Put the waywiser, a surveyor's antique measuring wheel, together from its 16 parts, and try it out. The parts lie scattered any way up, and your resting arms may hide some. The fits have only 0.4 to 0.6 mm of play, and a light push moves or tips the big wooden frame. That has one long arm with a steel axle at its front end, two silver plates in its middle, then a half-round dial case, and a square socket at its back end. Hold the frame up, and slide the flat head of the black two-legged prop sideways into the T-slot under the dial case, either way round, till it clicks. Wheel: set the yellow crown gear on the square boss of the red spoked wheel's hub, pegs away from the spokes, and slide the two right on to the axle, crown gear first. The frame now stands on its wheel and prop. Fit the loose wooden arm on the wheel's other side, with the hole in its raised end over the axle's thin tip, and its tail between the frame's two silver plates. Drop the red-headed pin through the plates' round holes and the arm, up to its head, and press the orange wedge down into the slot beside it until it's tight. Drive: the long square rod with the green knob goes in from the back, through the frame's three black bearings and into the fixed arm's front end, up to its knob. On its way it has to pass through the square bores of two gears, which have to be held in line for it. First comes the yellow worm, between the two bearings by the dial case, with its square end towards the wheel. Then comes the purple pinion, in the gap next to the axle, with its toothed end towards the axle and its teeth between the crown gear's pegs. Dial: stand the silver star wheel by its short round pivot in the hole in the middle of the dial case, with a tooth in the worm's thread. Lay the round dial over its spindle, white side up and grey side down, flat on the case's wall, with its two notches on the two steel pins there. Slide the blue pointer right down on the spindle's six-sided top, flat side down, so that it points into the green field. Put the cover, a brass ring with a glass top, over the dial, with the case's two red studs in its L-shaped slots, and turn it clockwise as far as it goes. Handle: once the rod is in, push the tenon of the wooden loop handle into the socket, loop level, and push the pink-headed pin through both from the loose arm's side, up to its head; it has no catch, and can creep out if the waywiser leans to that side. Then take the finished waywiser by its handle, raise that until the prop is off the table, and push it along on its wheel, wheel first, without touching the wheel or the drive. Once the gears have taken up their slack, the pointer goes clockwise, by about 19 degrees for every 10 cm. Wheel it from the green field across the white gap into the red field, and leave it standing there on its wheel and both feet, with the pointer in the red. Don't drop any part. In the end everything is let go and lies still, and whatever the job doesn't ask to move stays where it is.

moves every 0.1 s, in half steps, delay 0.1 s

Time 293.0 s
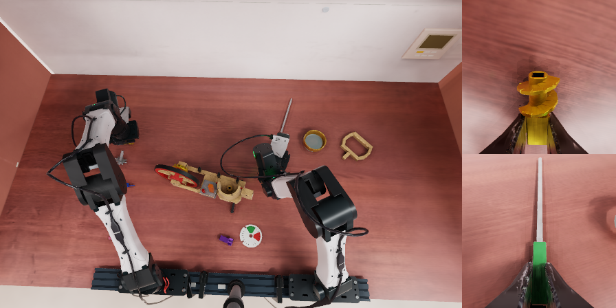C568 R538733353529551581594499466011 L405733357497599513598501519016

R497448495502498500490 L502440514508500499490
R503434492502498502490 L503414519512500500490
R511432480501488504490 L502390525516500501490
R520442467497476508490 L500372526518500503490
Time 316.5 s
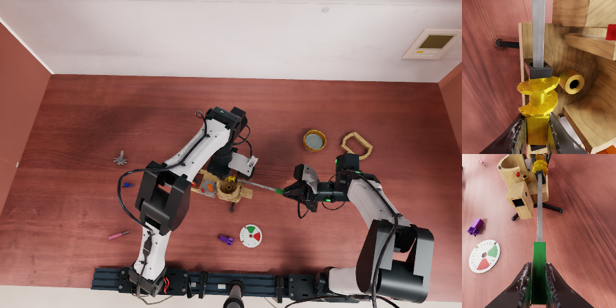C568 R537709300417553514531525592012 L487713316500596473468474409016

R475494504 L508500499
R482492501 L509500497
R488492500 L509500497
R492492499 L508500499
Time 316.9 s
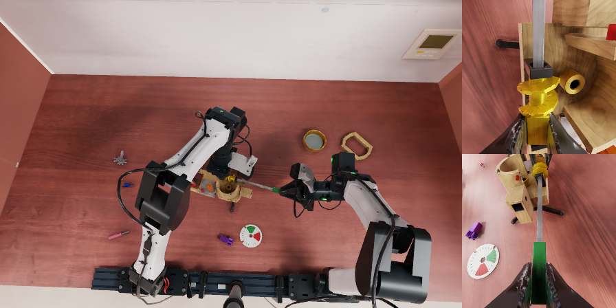C568 R534709301417553514532526591012 L487713316500596473468474409016

R492492501 L506500499
R492492501 L506500499
R492492501 L506500499
R492492501 L504500499
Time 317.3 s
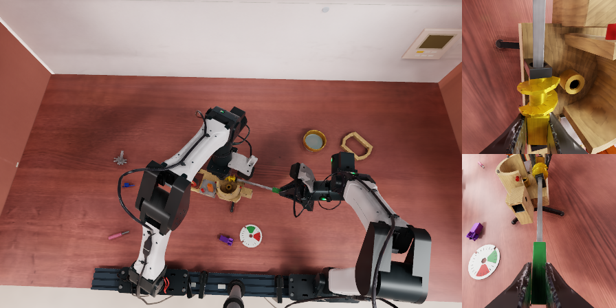C568 R534709301417553514532527591012 L488713316501596473468474409016

R494492501 L504500499
R494492499 L504500499
R494494499 L504500499
R494494499 L504500499
R494494499
R496494499
R496494499
R496494499
R496494499
R496494499
R496494499
R496494499
R496494499
R498496500
R498496500
R498496500
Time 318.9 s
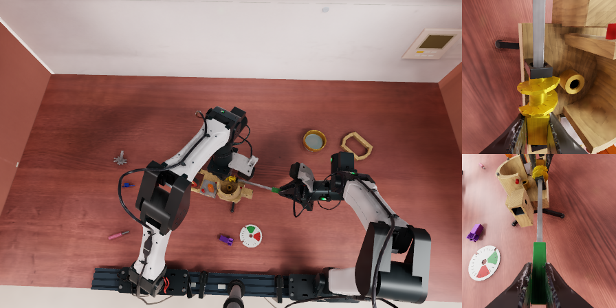C568 R534709301416553514531527591011 L488713316501596472468474409016

hold
R498498500502500502520 L500500502502500500520
R498498500502500500520 L498500502502500500520
R504504501499500496515 L493500503502500502516
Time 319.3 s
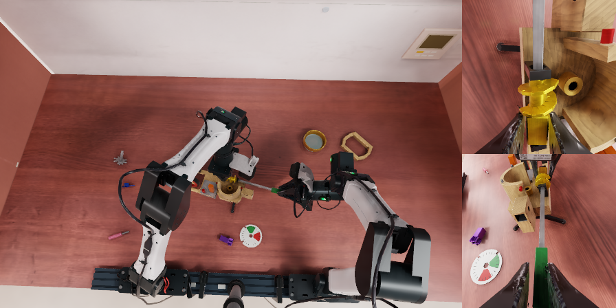C568 R532707301413548513528527592022 L490713315504596471467474409027

R522526504495506483500 L472506508504500513500
R526536504493506479500 L466506511506500515500
R524536502491506478500 L468506511506500515500
R535530510496506477500 L461494516504498515500
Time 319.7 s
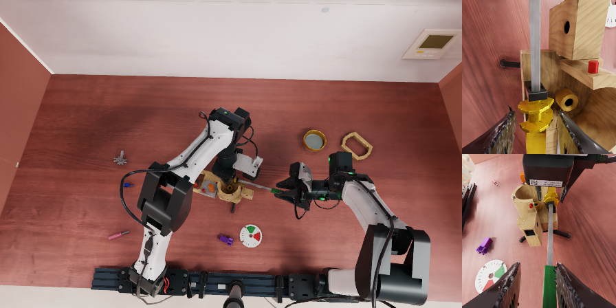C568 R530704301411543513526526593030 L493713314507595471465475410035

R543522519498508477500 L457480517500494512500
R561512514497506479500 L466456521500496510500
R573504510497502479500 L478440523503498507500
R576498506500496476500 L493446503507502505500
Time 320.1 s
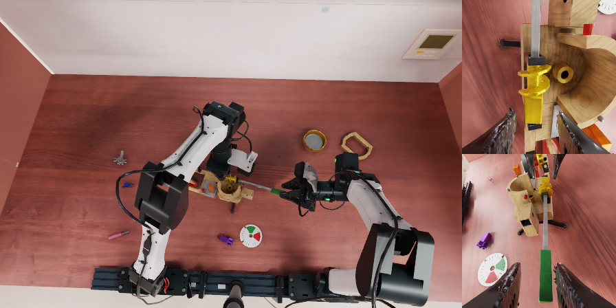C568 R537704300413547514532532589030 L488705317504596472469474408035

R572496504504490474500 L499458482507504507500
R548506504501482468470 L498464449511504506507
R528520503496478461470 L498454427516504503507
R516528501492480462490 L497454431516504501500
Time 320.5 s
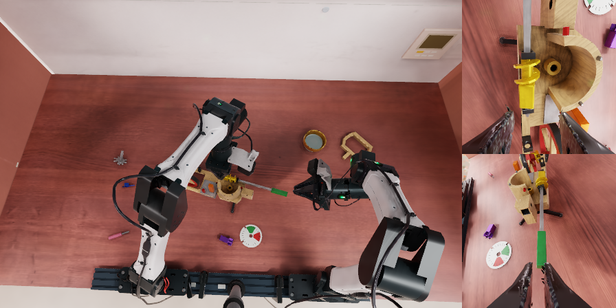C568 R544701300416553511531531590000 L488701312502597474468476408041

R511532496489480458500 L491466430516502501500
R513536496484482453500 L486488423516502501500
R514532498485486459500 L485496431510500504500
R520532501483490455500 L487502429512500502500
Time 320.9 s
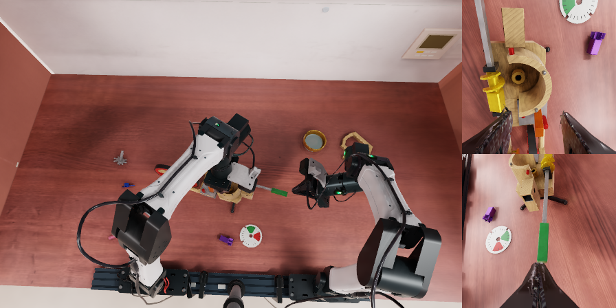C568 R543702299423563502526529592000 L489697302504598482466484407041

R520532501484490449500 L488516427514500500500
R520528503485492455500 L484518435508500501500
R521524508492494452500 L484524437508500501500
R524520512496496449500 L486538437511498498500
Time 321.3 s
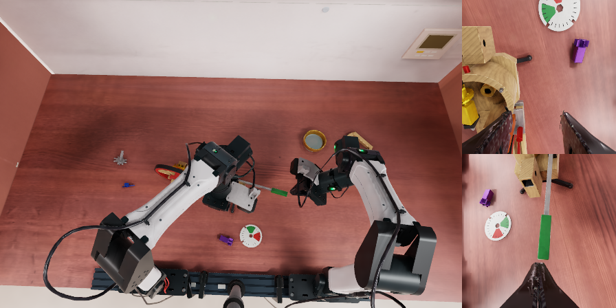C568 R542704299434575495526530592000 L489699292507599488464491407041

R522516514500496453500 L484536439508500501500
R521518508498498451500 L484540439506498501500
R520522503498498449500 L485548441509498497500
R518518503500498451500 L480550440506498501500
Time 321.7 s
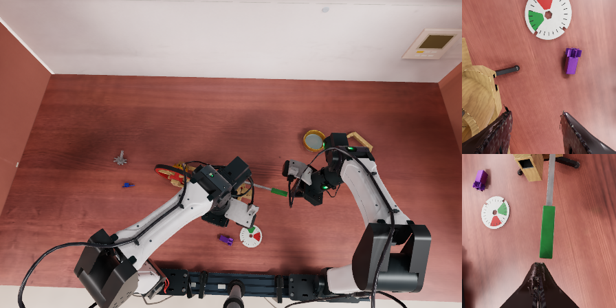C568 R542707297447584488526530592000 L489705283511599492463497407041

R523510510502502462500 L477550441506498501500
R526504514505504470500 L478550452506498499500
R526500516506504477500 L475548453506498501500
R521500518507502481500 L476542460504498501500
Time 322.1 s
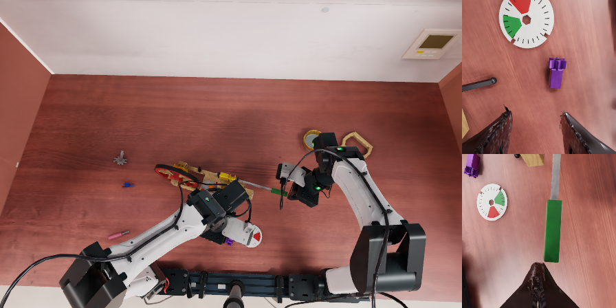C568 R542709296457589485529529591000 L488713275514599495463501407041

R519498517509500483500 L480526474
R519496517509500483500 L487524484
R516496515509500485500 L494526489502500502500
R512496512506500489500 L494530487
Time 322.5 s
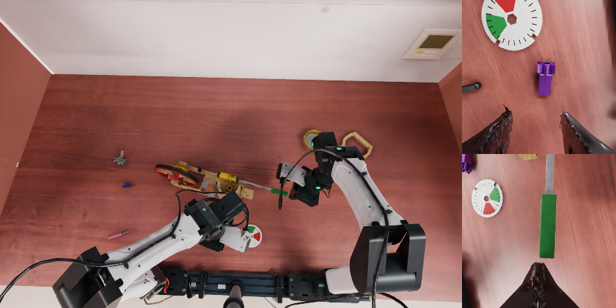C568 R543709297461591487531526591000 L488717272517598497463504407041

R509498508503500494500 L490532484499502504500
R506500503 L490532484
L490532484497502506500
L490532484497502506500
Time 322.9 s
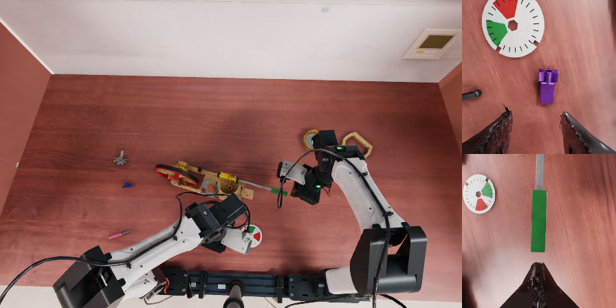C568 R544709298464593489532523592000 L489720271519598498463505407041

L490532484497502506500
L487526484495502507500
L484522485495502507500
L486518486497502506500
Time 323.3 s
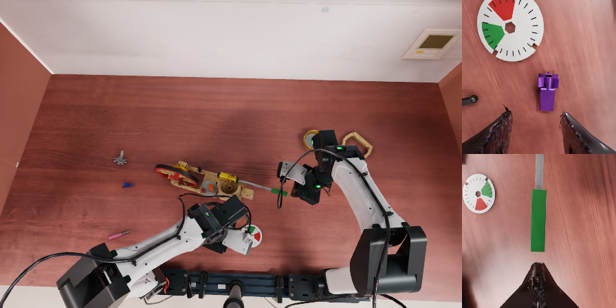C568 R544709298464593489532523592000 L489722271519598498462505408041

L486516486497502506500
L486516486497502506500
L486516486497502506500
L489512490
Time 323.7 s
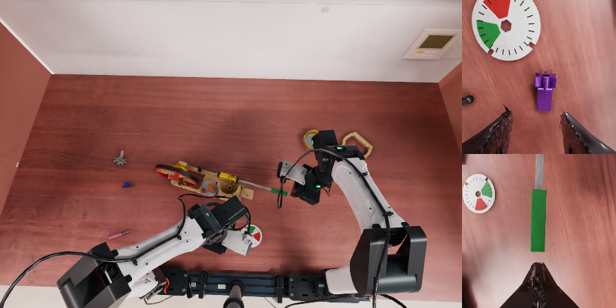C568 R544709298464593489532523592000 L488722270518598497462504408041

L493506495
L496504497
hold
hold
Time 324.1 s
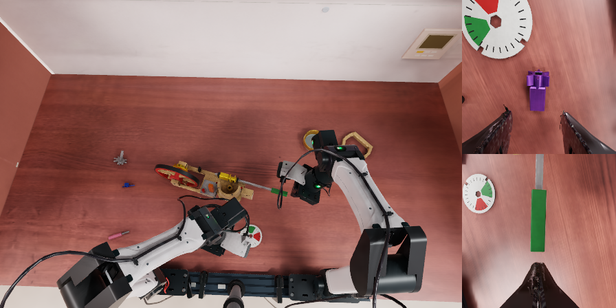C568 R544709298464593489532523592000 L487723269516599496461503408041

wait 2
L499516506498500500500
L498528512498502502500
L497526508
L498520502
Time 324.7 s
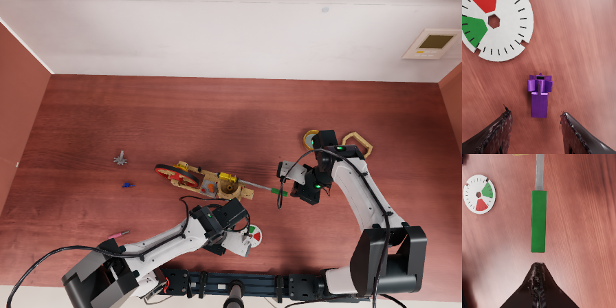C568 R544709298464592489532524592000 L488727270515599495461501408041

L504516499
L505518495498504500500
L501512494
L501512496
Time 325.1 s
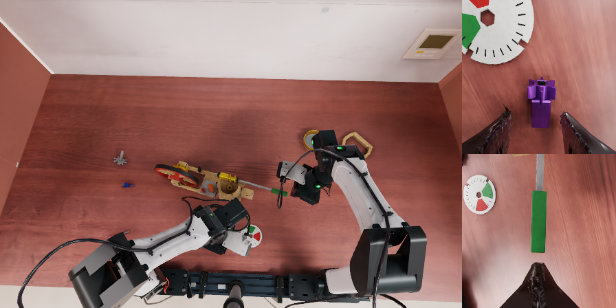C568 R544709298464592489531524592000 L488730270515599495461501408041

L503512496
L503516496
L503516496
L503510496
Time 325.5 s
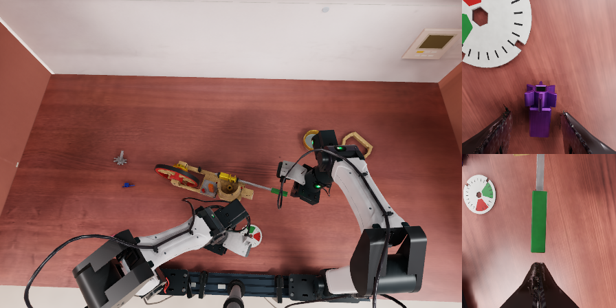C568 R544709298464592489531524592000 L488732270515599495461502408041

L501504496
hold
hold
hold
L502500498498500498460
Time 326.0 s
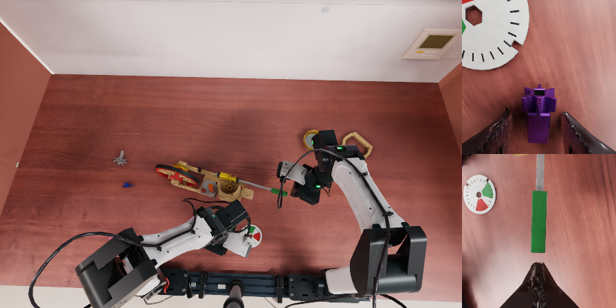C568 R544709298464592489531524592000 L488733270515599495460501408041

L502500498498500500460
L500500498498500500484
L500498498498500500486
L500500498498500500485
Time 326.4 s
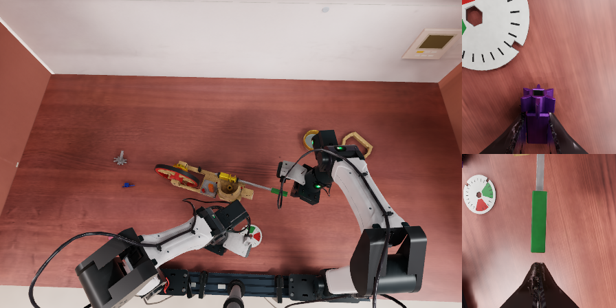C568 R544709298464592489531524592000 L489733270515599494460501408016

L502500498498500500485
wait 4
L509484508503500496490
L516470513505500493490
L515446519507498493490
L514420527510496491490
L520406538510484489490
L523406546508474489490
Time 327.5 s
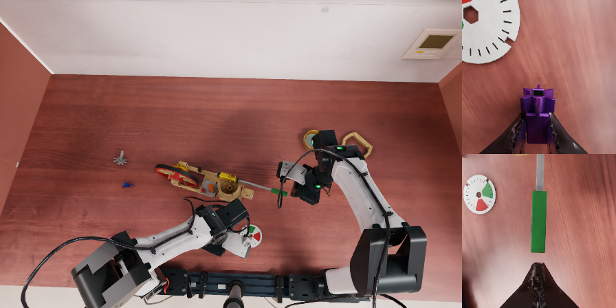C568 R544709298464592489531524592000 L487728269513599492461498408016

L518424550503460494490
L512440549498452498490
L510446550498448500490
L508450552498446500490
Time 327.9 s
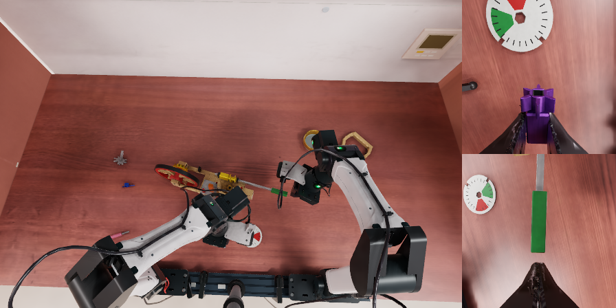C568 R544709298464592489531524592000 L488717274513599491480494402016

L504450551498444502490
L502450551498442502490
L502450551498442502490
L500450549498442502490
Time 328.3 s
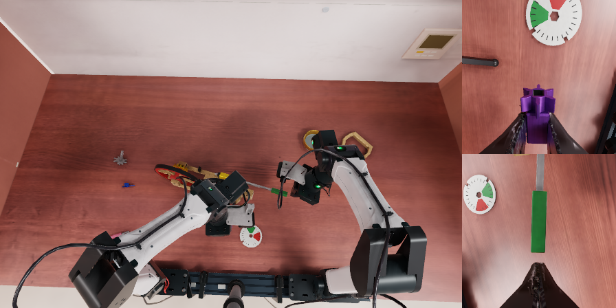C568 R544709298464592489531524592000 L488711279512599490507489401016

L496448548498442502490
L494448548498442502490
L492448547499442504490
L490450547499444504490
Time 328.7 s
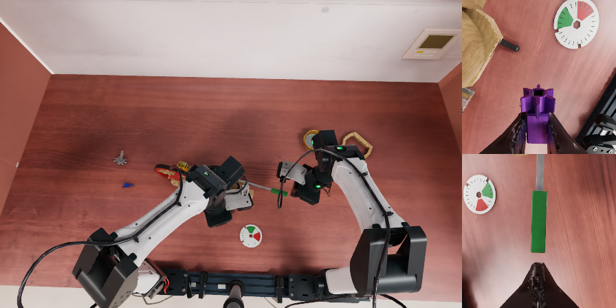C568 R544709298464592489531524592000 L486705284511599488534485407016

L489450545499444504490
L487452544499442504490
L487454544499442504490
L487456544499442506490
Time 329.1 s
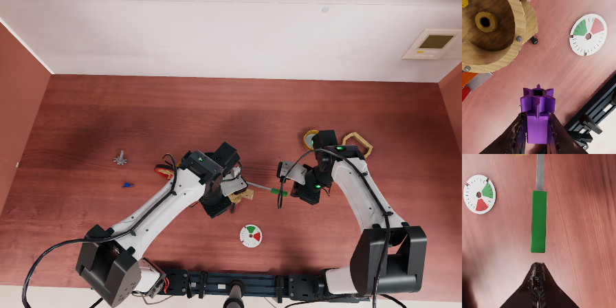C568 R544709298464592489531524592000 L484699288511599487559483421016

L485458542497442506490
L485460542497442506490
L483464540499442506490
L483466540499444506490
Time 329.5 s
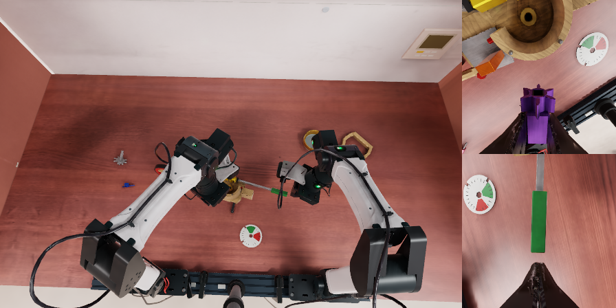C568 R544709298464592489531524592000 L482694293511598484579482441016

L483468540499444508490
L483470542499444508490
L483474540499442508490
L481476539497442508490
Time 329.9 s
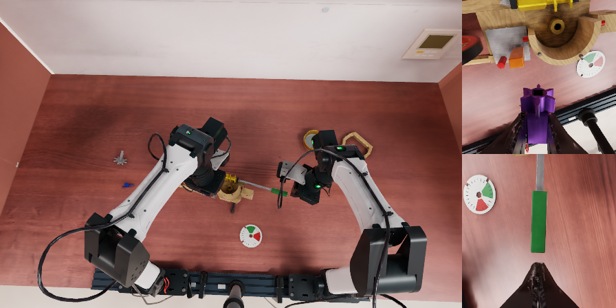C568 R544709298464592489531524592000 L481692297511598483591483462016

L481478539496442510490
L481482539496442510490
L483486540498444510490
L481486539498444510490
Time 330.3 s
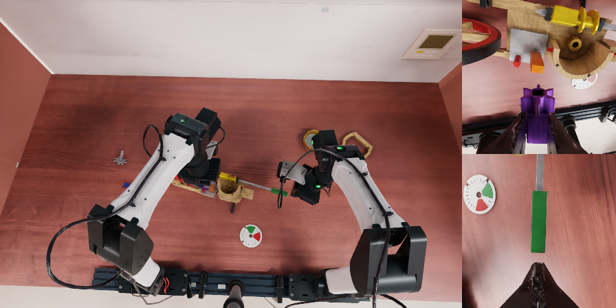C568 R544709298464592489531524592000 L479690302512597480599487492016

L481490539496442512490
L481492539496442512490
L481498541496442512490
L481500541496442512490
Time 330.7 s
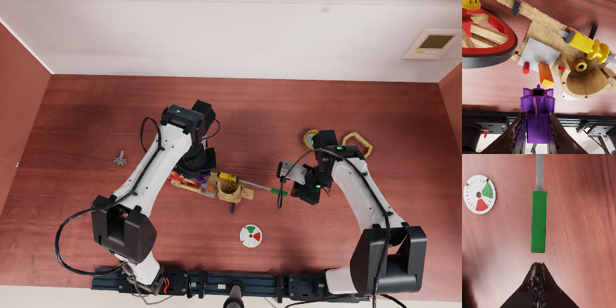C568 R544709298464592489531524592000 L477691307512597478598492519016

L479500541496442513490
L479500539494442513490
L479502539494444513490
L479504539494444513490
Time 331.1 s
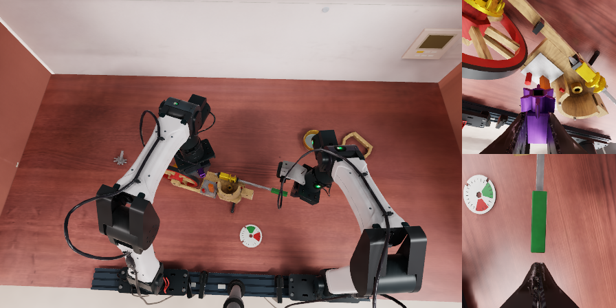C568 R544709298464592489531524592000 L476693313513596476589499545016

L477504539494444513490
L475504538493442515490
L473504538495442515490
L473506538493442515490
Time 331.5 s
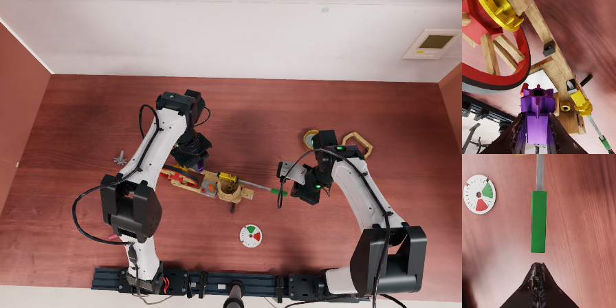C568 R544709298464592489531524592000 L474696318514595474574507567016

L473508538493444515490
L474508536493444515490
L474514534493446515490
L476514533495452515490
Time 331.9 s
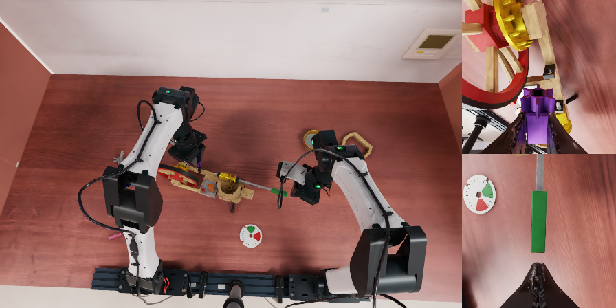C568 R544709298464592489531524592000 L471699322516595472556515581016

L481512531498460514490
L486510524500472510490
L489508518503482509490
L492508513505490507490
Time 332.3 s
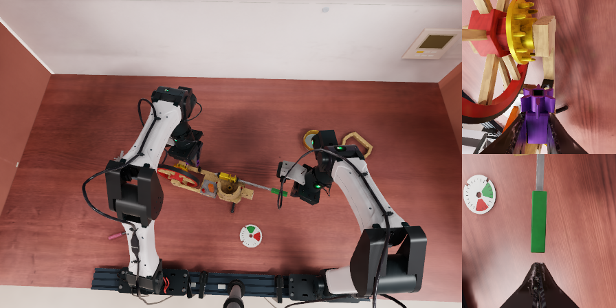C568 R544709298464592489531524592000 L470703325516594469540522589016

L492512509503492507490
L491516503501494506490
L490520496497496508490
L490518496497496508490
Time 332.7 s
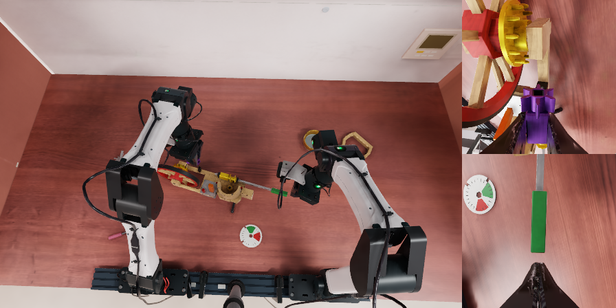C568 R544709298464592489531524592000 L470704326516594471538521590016

L490512498499496506490
L490508498499498506490
L490506498501498506490
L492506501
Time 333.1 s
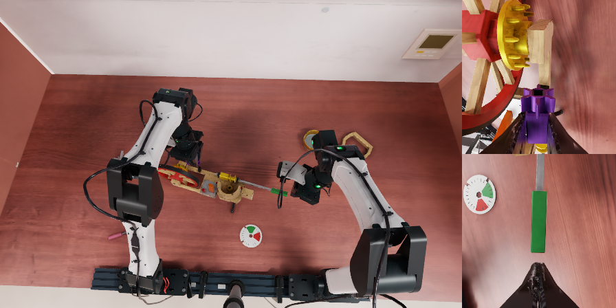C568 R544709298464592489531524592000 L470705325516594470537522590016

L492504501501498506490
L492500501
L491500503
L493500503
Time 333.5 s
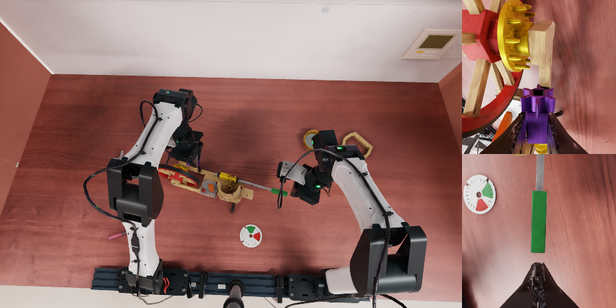C568 R544709298464592489531524592000 L470706325516594470536523590016

L494500501
L496500501
hold
hold
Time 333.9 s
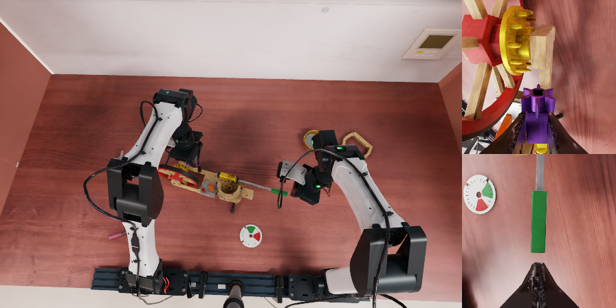C568 R544709298464592489531524592000 L469706325514594470536523590016

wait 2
L500500500498500500490
L500502500498502502490
L500504502497502504490
L499508504
L501512506
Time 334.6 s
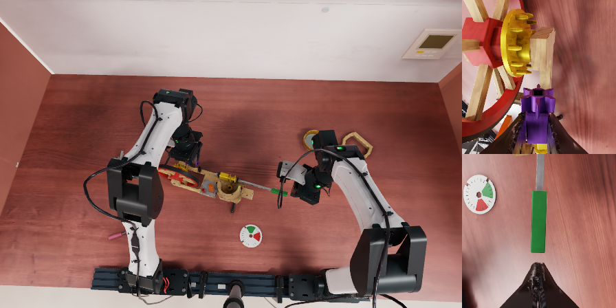C568 R544709298464592489531524592000 L469707325513595470536523590016

L501512508
L503516509
L503518509
L501518506
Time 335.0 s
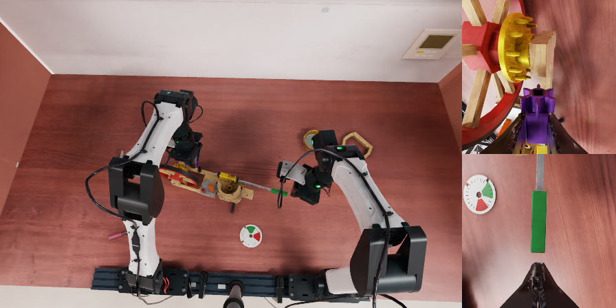C568 R544709298464592489531524592000 L469708326513594470536524590016

L500520502
L496518497
L493516495494500501490
L492512497494500501490
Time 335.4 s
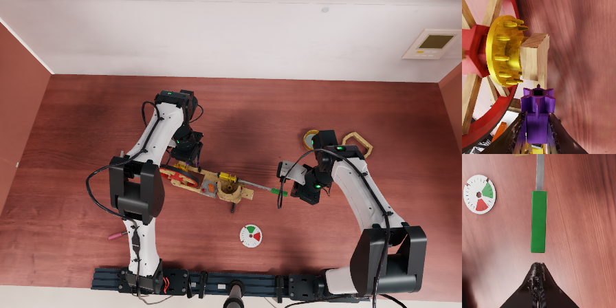C568 R544709298464592489531524592000 L469709326513595470536523590016

L490512500
L491512503
L493510503
L496508501
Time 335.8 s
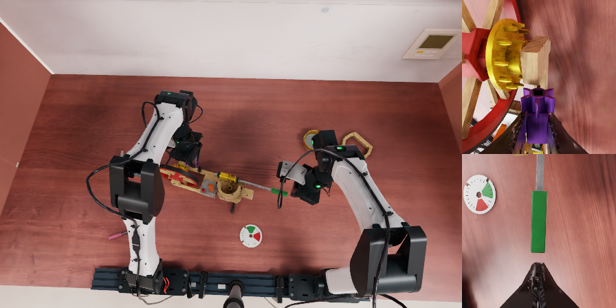C568 R544709298464592489531524592000 L468710326513594470535524590016

L496508501
L496506501
L496504501
hold
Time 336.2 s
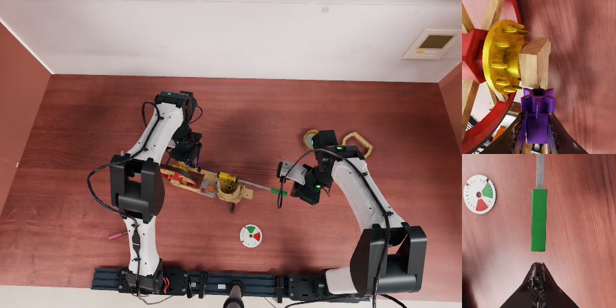C568 R544709298464592489531524592000 L468711326513594469535525590016

hold
hold
L502500500502502502490
L504504499501500506490
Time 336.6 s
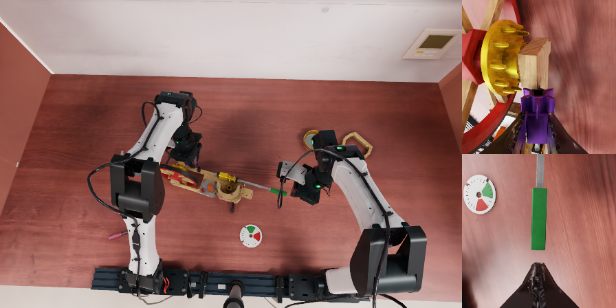C568 R544709298464592489531524592000 L468711326513594469536525590016

L504508499502500511490
L504512499504502515490
L505514495505500517490
L507514493505500519490
L510512487503498519490
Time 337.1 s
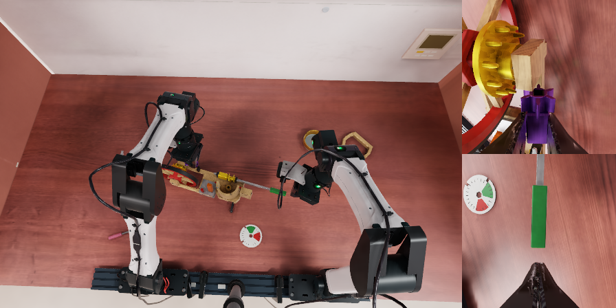C568 R544709298464592489531524592000 L468713327507595471536525590016

L512508488503498517490
L516508487503496517490
L518506487503496517490
L516502488502496511490
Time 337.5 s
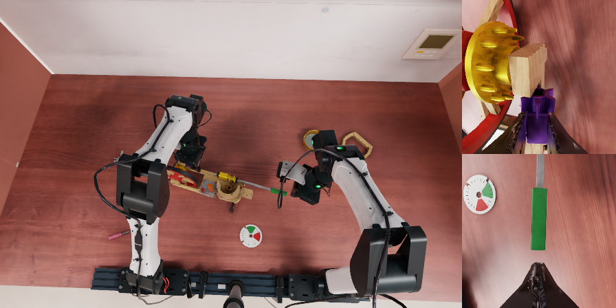C568 R544709298464592489531524592000 L468715326500596472534526590016

L514500488501496506490
L512500488
L514498488
L514498490
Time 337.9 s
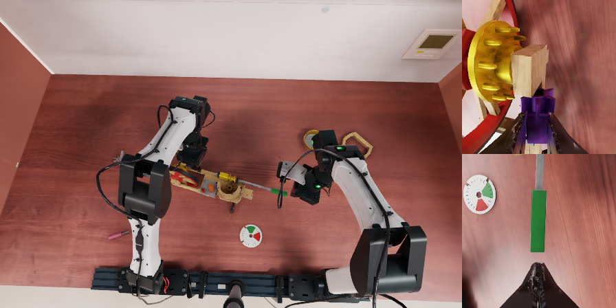C568 R544709298464592489531524592000 L469715326496596473533527591016

L514498490
L513498492
L511496494
L509494497
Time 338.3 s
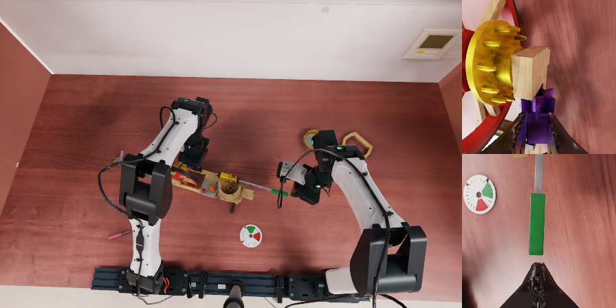C568 R544709298464592489531524592000 L469716326495596473532527591016

L506494499
L504492499
L504492499
L504492499
L504492501
